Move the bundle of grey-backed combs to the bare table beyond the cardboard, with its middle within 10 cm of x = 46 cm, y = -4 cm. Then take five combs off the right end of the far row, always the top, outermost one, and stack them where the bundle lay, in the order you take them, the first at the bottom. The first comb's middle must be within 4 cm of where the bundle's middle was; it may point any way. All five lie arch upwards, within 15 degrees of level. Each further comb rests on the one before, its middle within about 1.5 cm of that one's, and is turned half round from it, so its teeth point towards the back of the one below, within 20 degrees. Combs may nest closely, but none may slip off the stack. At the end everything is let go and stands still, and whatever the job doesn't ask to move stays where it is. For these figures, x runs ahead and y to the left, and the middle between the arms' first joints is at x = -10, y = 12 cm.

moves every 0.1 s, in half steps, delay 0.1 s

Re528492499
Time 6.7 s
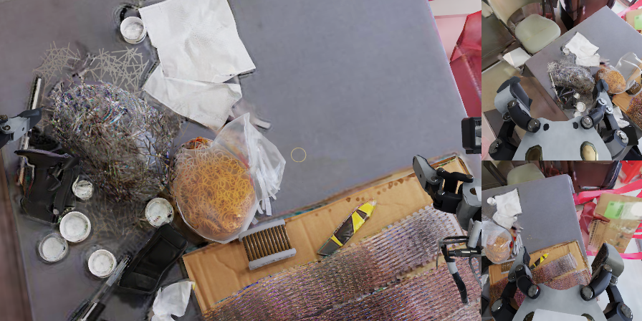C575 R567714313495559581600502504121e574705189 L426703331532555577592501462120e413699211

Re558484497
Re570476500
Re571474502
Re569470504
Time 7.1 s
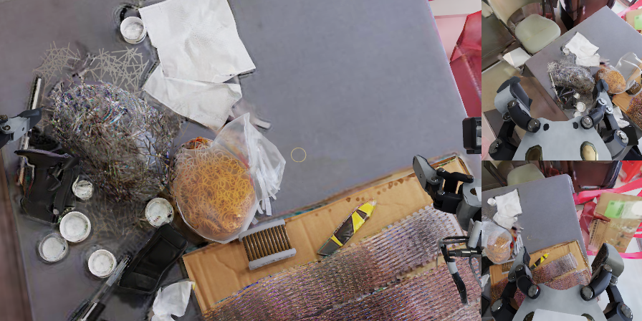C575 R567714313495559581600503504121e583702189 L426703331532555577592501462120e413699211

Re567466506
Re565464508
Re564460510
Re560458513
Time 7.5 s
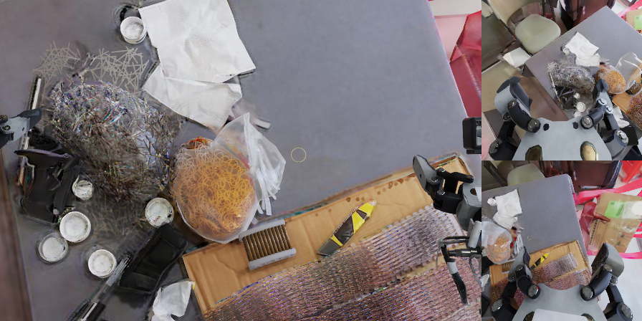C575 R567714313495559581600503504121e597696190 L426703331532555577592501462120e413699211

Re558454515
Re556452517
Re553450520
Re549448522
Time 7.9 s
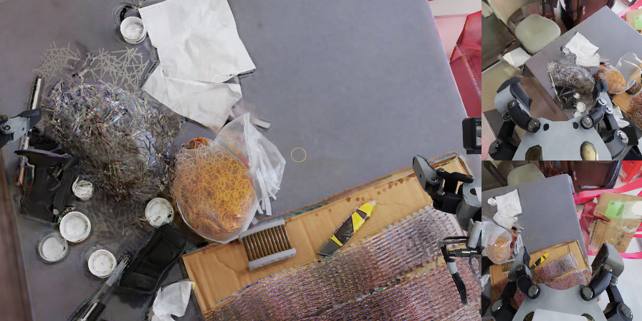C575 R567714313495559581600503504121e608686193 L426703331532555577592501462120e413699211

Re547446525
Re544444527
Re540442527
Re536440530
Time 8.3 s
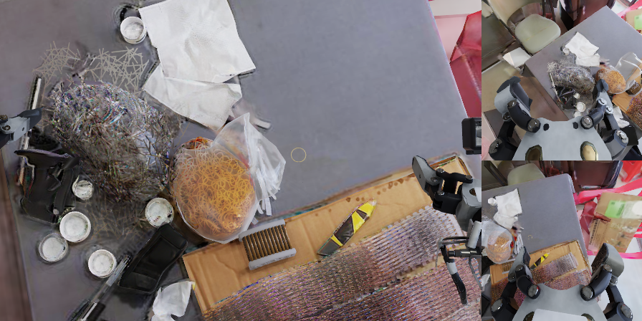C575 R567714313495559581600503504121e617676198 L426703331532555577592501462120e413699211

R502496502e532438532
R504496502e528436533
R504496503e524436533
R502494504e520436536
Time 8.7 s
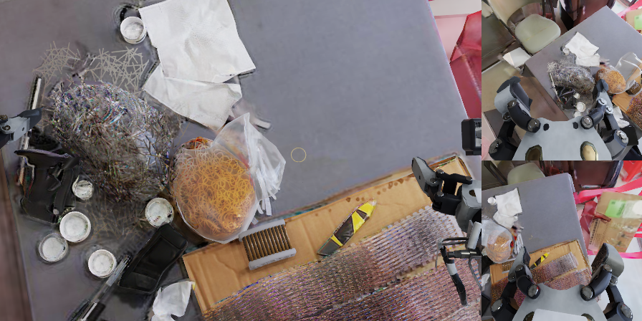C575 R567715312495559580600503504121e623662205 L426703331532555577592501462120e413699211

R505492505e514436537
R505492505e512434537
R505492505e507434537
R507490505e503434538
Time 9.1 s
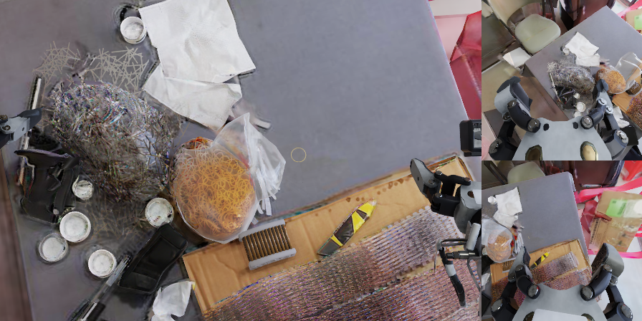C575 R567715312495559580600503504121e626651212 L426703331532555577592501462120e413699211

R505488507e499434540
R503488508e495434541
R501490506
R501492506
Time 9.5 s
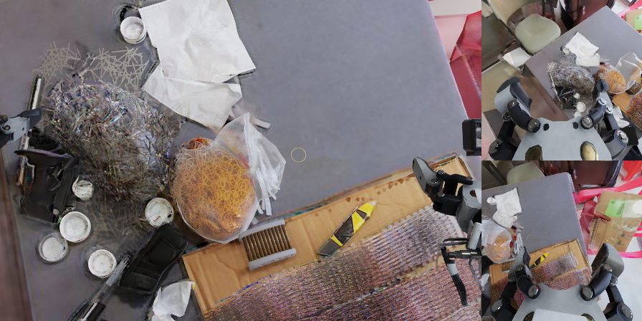C575 R568714313496559581600502504121e626639218 L426703331532555577592501462120e413699211

R498498502
hold
R485506494496498500500
R472512485492496499500
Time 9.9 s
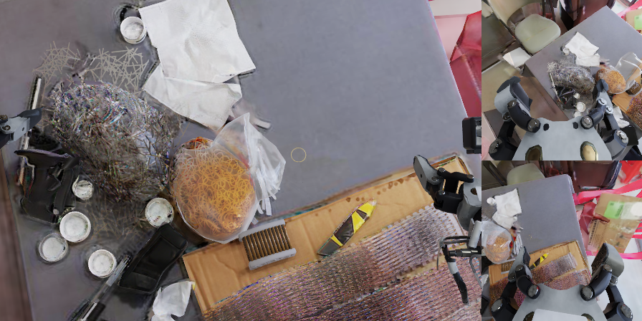C575 R567714313495559581600502504121e625638220 L426703331532555577592501462120e413699211

R438524469482492498493
R410536456474490499493
R389540447471486497490
R386544443469484496494
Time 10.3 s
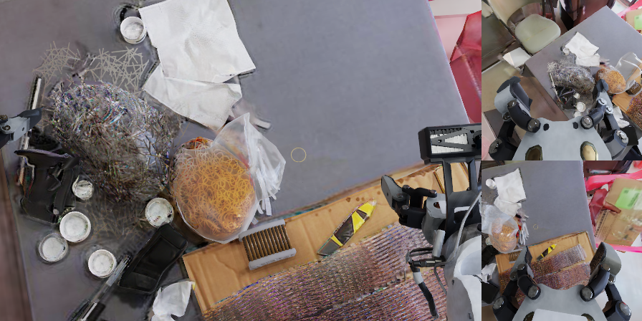C575 R555720306493570571600501508114e621638229 L426703331532555577592501462120e413699211

R384544443469482496491
R387542445469484496493e418488603
R387544445469486494490e395468611
R392540453473484489493
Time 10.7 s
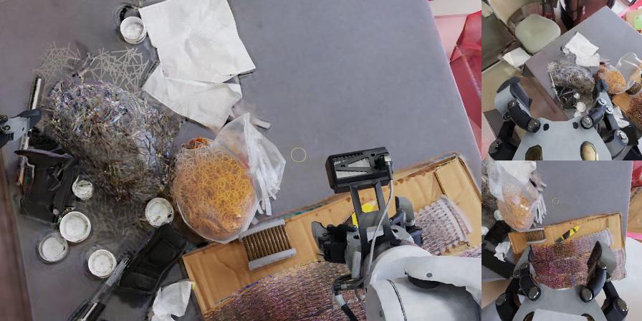C575 R532730293489585552598502518103e608638248 L426703331532555577592501462120e413699211

R400542460477484491492
R407544463477486493495
R435550478483492494500e410502543
R460552499492496497500e425500531
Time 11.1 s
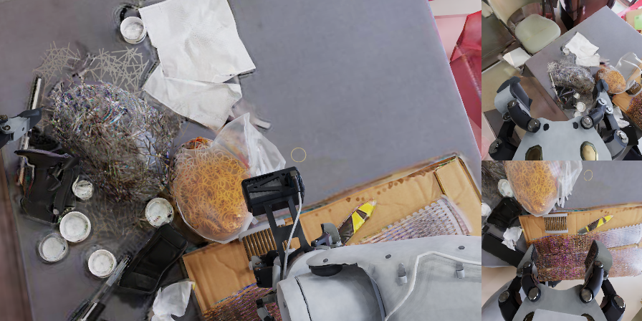C575 R513739285490593535596500527094e588637262 L426703331532555577592501462120e413699211

R487542512
R497528512
R498516504e481492506
R500506500e485488506
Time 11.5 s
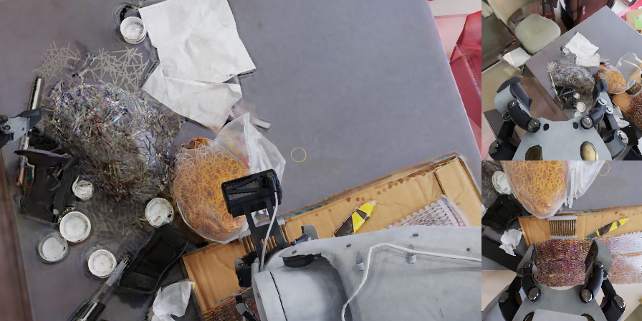C575 R510746286491594533596500528094e579638266 L426703331532555577592501462120e413699211

R500498504
hold
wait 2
R498510504500498500500
R499522506500496500500
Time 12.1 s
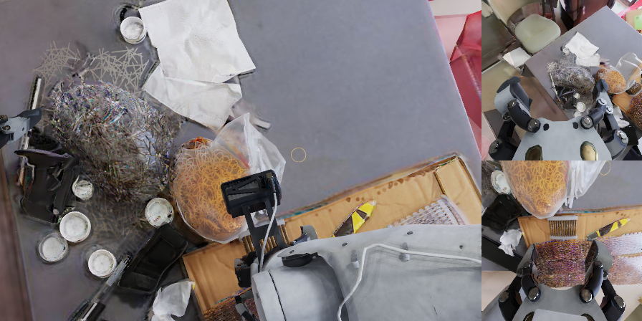C575 R510746286491594533596500528094e577637267 L426703331532555577592501462120e413699211

R499542510500496500500
R498558514500494498500e455508511
R498556514498496498493e451508510
R500544516502498498493
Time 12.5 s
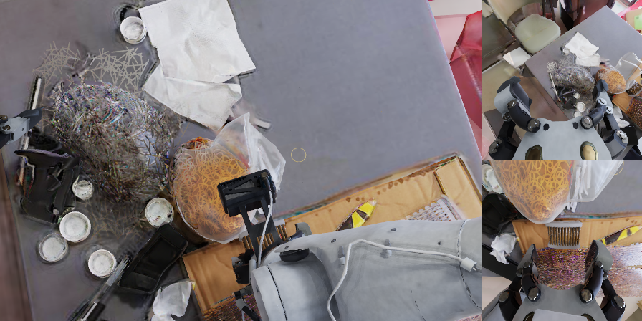C575 R508756289489594532595500532092e572639268 L426703331532555577592501462120e413699211

R501530512
R498520502
R498508502500500500463e486498502
R500504498498500500463e488494501
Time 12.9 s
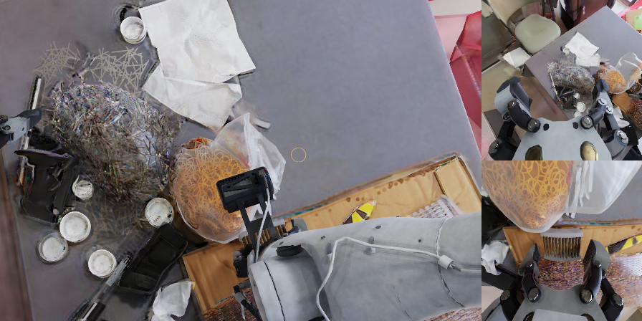C575 R509760290490594533595500532082e568641269 L426703331532555577592501462120e413699211

R500500502500500500475
R502500502500500500477
R500500500500500500477
R500500500500500500477
R502478498
R502454496
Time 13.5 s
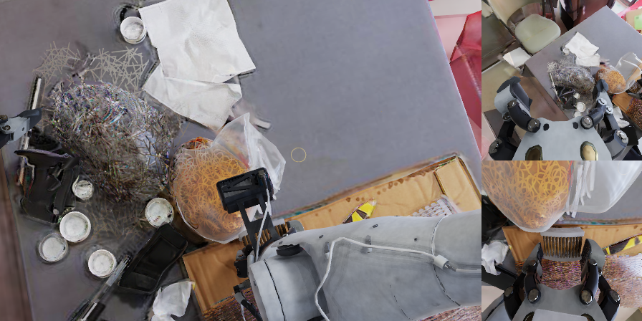C575 R509759290490594532595500532074e568638269 L426703331532555577592501462120e413699211

R500440496
R500440496
R502464498e498462498
R500486502e492478501
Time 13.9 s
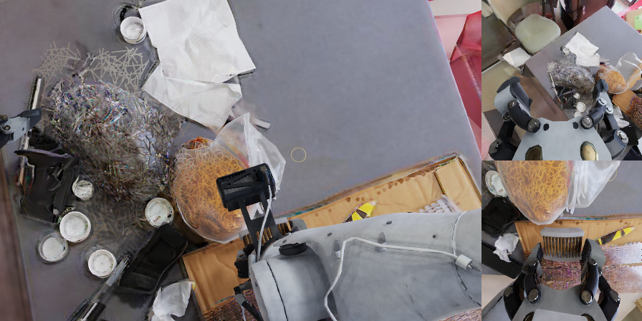C575 R509749289489594532595500531074e570632268 L426703331532555577592501462120e413699211

hold
hold
hold
R515500510
R530498518
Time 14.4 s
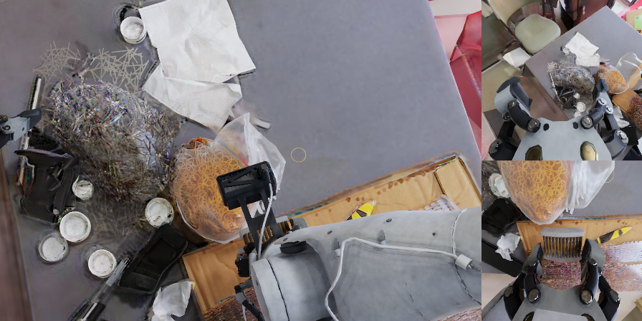C575 R509749289489594532595500532074e570630268 L426703331532555577592501462120e413699211

R568496542
R592494561
R607498582
R602502591
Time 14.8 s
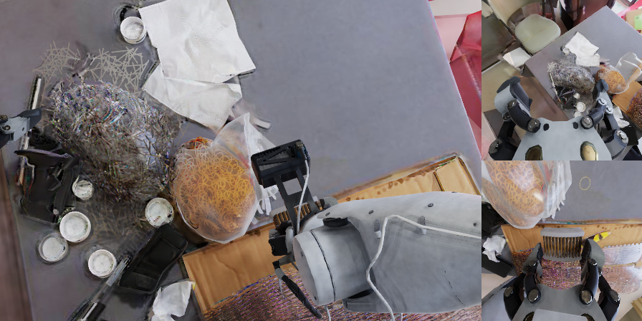C575 R522749298488594531594501533074e575626266 L426703331532555577592501462120e413699211

R589508604
R578514615
R569520619
R564524613
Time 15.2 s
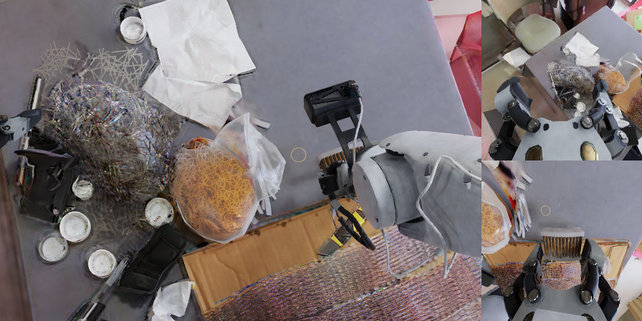C575 R538750319488594532595501532074e578627266 L426703331532555577592501462120e413699211

R549534589
R536544566
R517550528
R509548507
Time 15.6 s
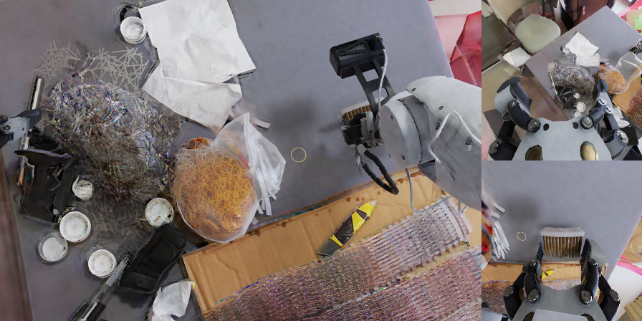C575 R547757335489594533595500532074e575637267 L426703331532555577592501462120e413699211

R500532496
R500518498
R500506502500500500517
R500504500500500500517
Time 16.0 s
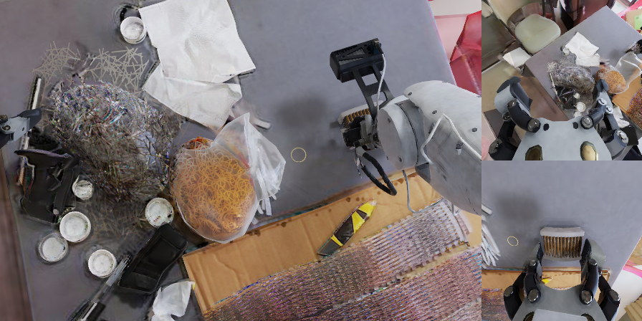C575 R547762335490594532595500532075e573642268 L426703331532555577592501462120e413699211

R500502498500500500515
hold
hold
hold
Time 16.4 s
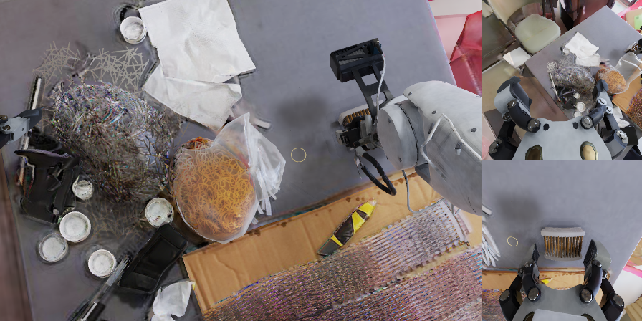C575 R547762335489594532595500532090e573642268 L426703331532555577592501462120e413699211

hold
R502490498498500498500
R502476496496500498500
R508452487490500497500
R515438478485498496500
R533450458482494500489
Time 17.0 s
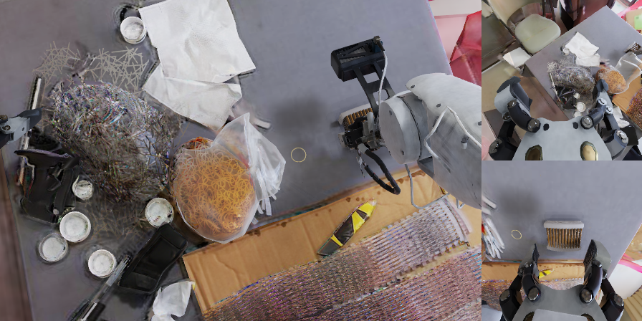C575 R548757332491596527595500532090e575637267 L426703331532555577592501462120e413699211

R547470436478492505489
R566492415476492505480
R570500409476490505486
R575506402474490505480
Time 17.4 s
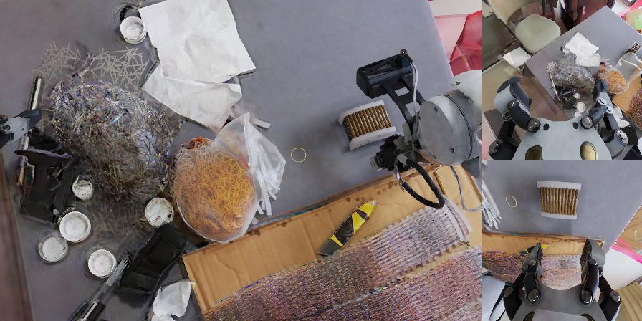C575 R557752319487599511592508538072e582629265 L426703331532555577592501462120e413699211

R573506405474490505487
R559510422480492504486
R547516440484494504492e534510482
R526516465490498501494e521514489
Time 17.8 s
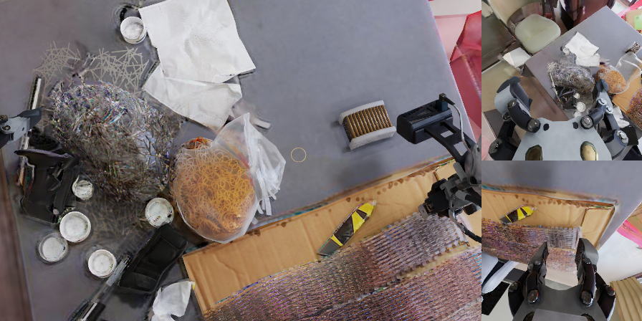C575 R570753301483598494589518543052e591627261 L426703331532555577592501462120e413699211

R512516484
R500508498
hold
hold
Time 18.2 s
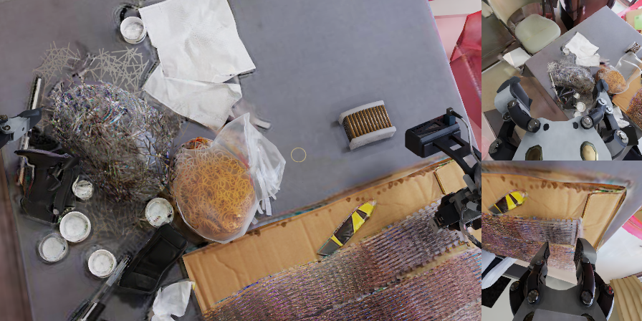C575 R572756298483598491589519542048e593629260 L426703331532555577592501462120e413699211

hold
R500510502
R500518500
R500526498
R500530498
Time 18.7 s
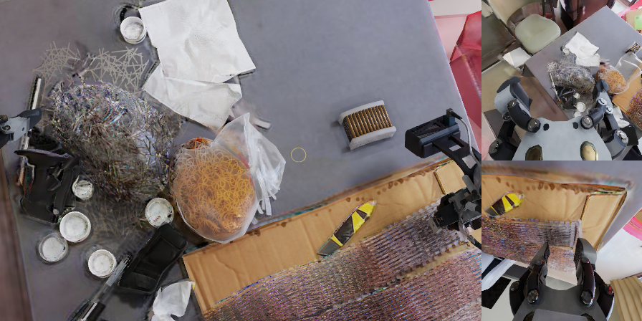C575 R573758298483598492589519542048e592631260 L426703331532555577592501462120e413699211

R502524496
R501516494
R500506498500502500477
R500506498500502500477
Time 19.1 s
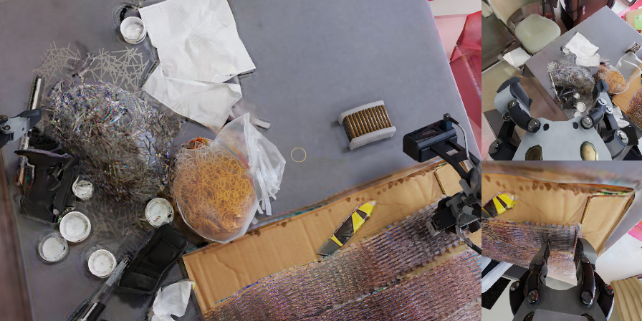C575 R572761298482598492589519542045e592634261 L426703331532555577592501462120e413699211

R503506496500500500485
R503506496500500500486
R503506496500500498486
R503506496500500498486
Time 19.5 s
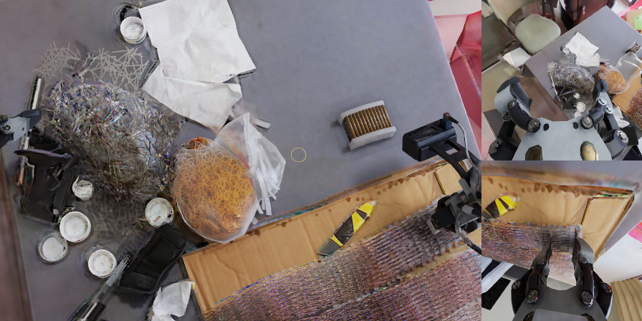C575 R572761298482598492589520542040e592634260 L426703331532555577592501462120e413699211

R503492496
R504478498
R504468500
R505464505
R502478502
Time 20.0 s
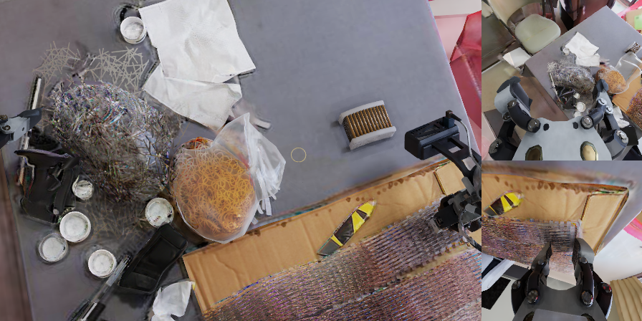C575 R573757298483598492589519542040e593631260 L426703331532555577592501462120e413699211

R502490502
hold
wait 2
R487498495500488498490
R473496491500476498490
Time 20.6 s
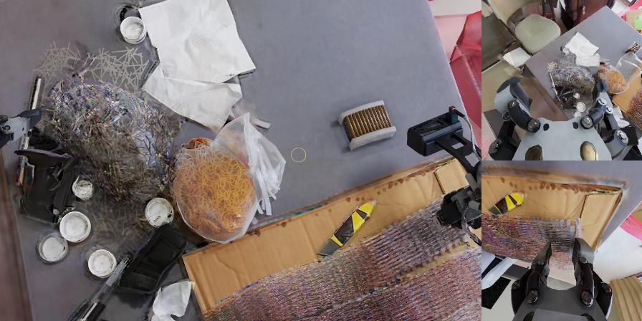C575 R573755298483598492588519543040e592629260 L426703331532555577592501462120e413699211

R436494484503448496490
R411492480507426493490
R388490473507412493490
R388488473509410493490
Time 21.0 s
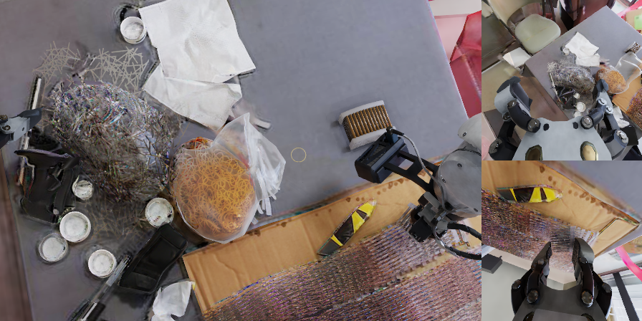C575 R560755295492599490565513575040e583625263 L426703331532555577592501462120e413699211

R384488472510410497490
R386490473510410499490
R387494481508422499490
R388496487506436499490
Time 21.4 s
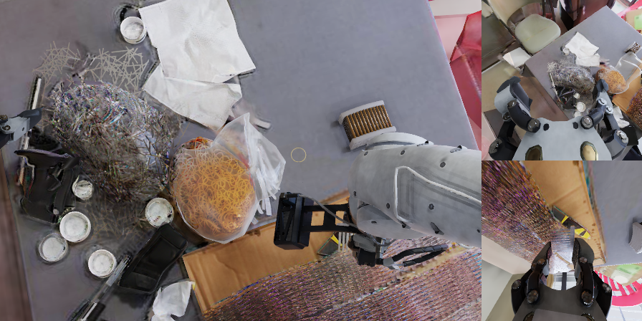C575 R539753291500600495508505600040e566621267 L426703331532555577592501462120e413699211

R393500497506452501490e440514505
R400504502504462502490e450524504
R428506503502474502490
R448504502502482502490
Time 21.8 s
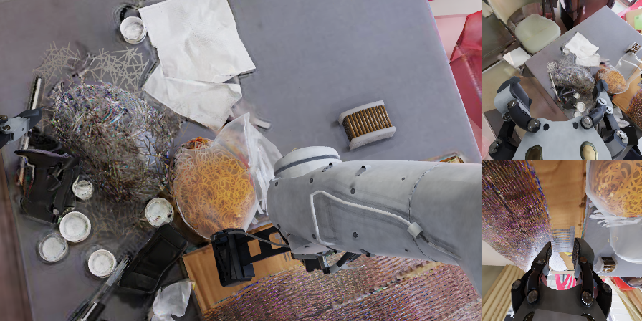C575 R519753291501600499475501597040e555623268 L426703331532555577592501462120e413699211

R476502501500492500490
R490500499e502508502
R498502498e508506501
hold
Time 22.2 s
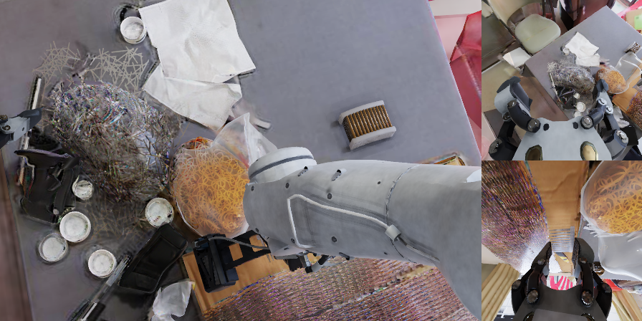C575 R515753291501600499470501595040e552624268 L426703331532555577592501462120e413699211

hold
hold
R500512502
R500522502
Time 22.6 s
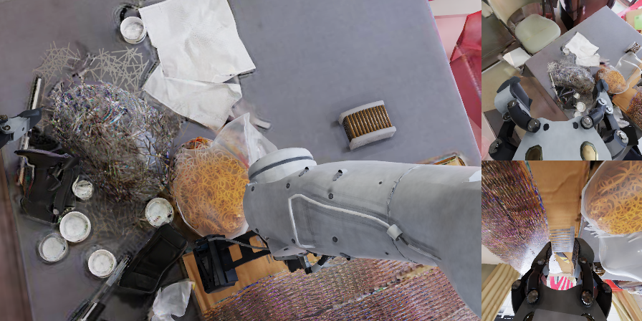C575 R514754291501600499470501595040e552626269 L426703331532555577592501462120e413699211

R502536500
R500544498
R500534498e511538505
R498520496e516528502
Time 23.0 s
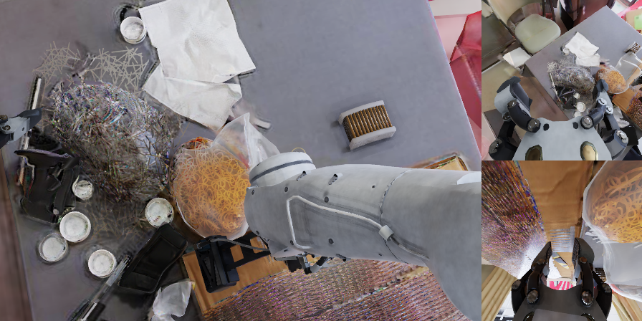C575 R515760291501600499470501595040e552631269 L426703331532555577592501462120e413699211

R498508498500502502514
R498504498500500502509
R500500498500500500506
hold
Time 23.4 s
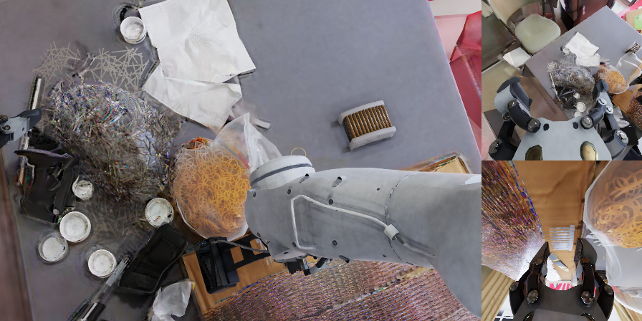C575 R515761292501600500470500595049e554634269 L426703331532555577592501462120e413699211

hold
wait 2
R500490500
R502480500
R526466501500510500500
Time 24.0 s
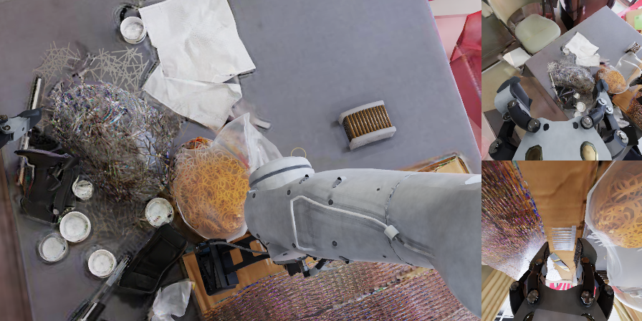C575 R515760291501600499470501595048e555632269 L426703331532555577592501462120e413699211

R550460498498518500500
R587464500496534498500
R611474499496548498500
R622486506492566499500
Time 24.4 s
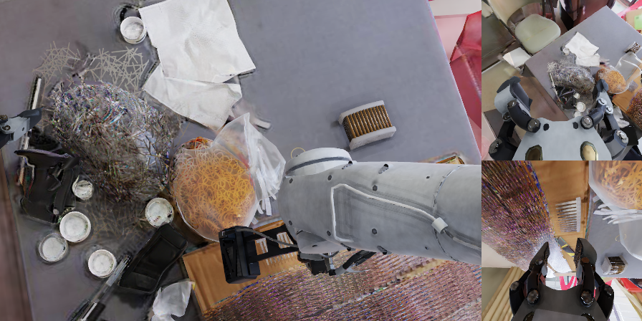C575 R526754290500600497488503599048e564626268 L426703331532555577592501462120e413699211

R616494510490576501500
R612502523490586501500
R610506525490590503500
R608510527491592505500
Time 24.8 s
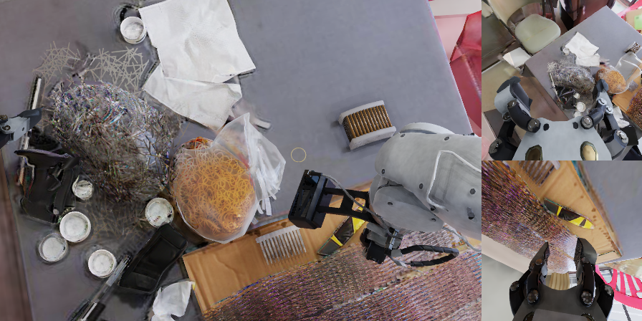C575 R551753293494599490550512586048e583626264 L426703331532555577592501462120e413699211

R608510523491592507500
R589516521495576507500e570534465
R572520515497560506500e555534469
R537520506497534504500
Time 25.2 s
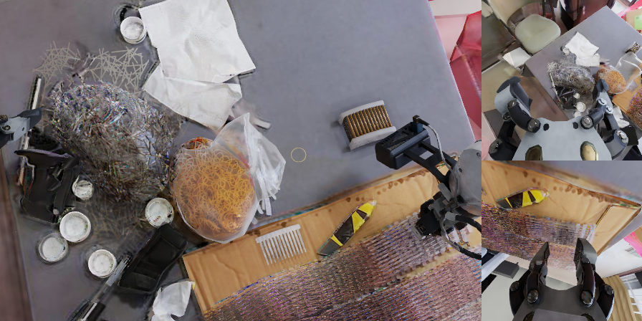C575 R567755297485598491584518551048e595630258 L426703331532555577592501462120e413699211

R521516504498512500500
R502510502
hold
hold
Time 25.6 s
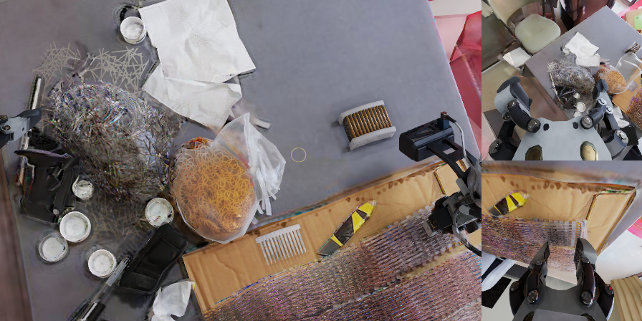C575 R570758297483598491589519542048e597634257 L426703331532555577592501462120e413699211

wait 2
R500506502
R502512502500496500500
R502520502
R502524502
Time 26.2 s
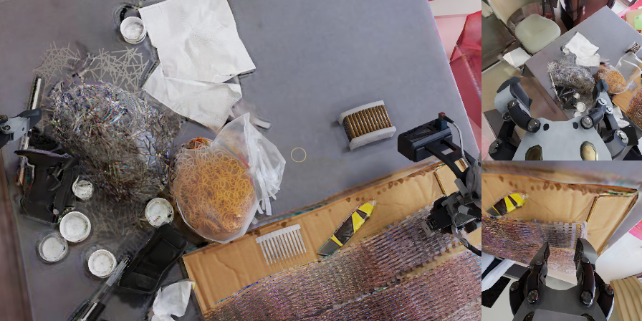C575 R570759297483598491588519543048e597635257 L426703331532555577592501462120e413699211

R502518498
R502510496
R502506498502498500477
R502504498500498500477
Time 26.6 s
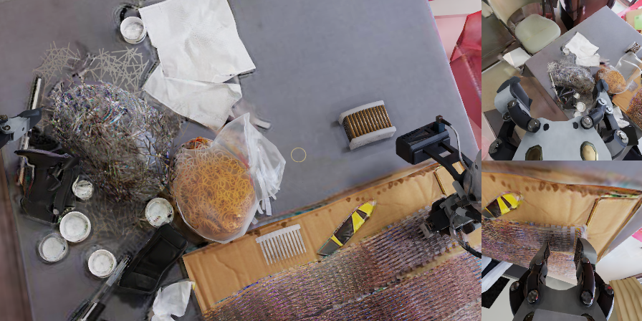C575 R570762297483598491588519544045e596637258 L426703331532555577592501462120e413699211

R506506497500500500485
R506506497500500500487
R506506497500500498487
R505506495500502498487
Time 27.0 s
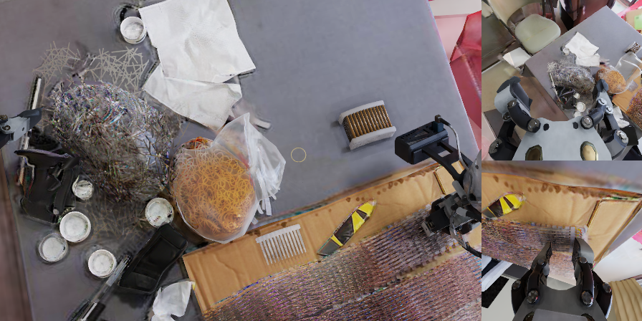C575 R570761298482598491587520544039e596637258 L426703331532555577592501462120e413699211

R506492497
R506478499
R504466502
R505464505
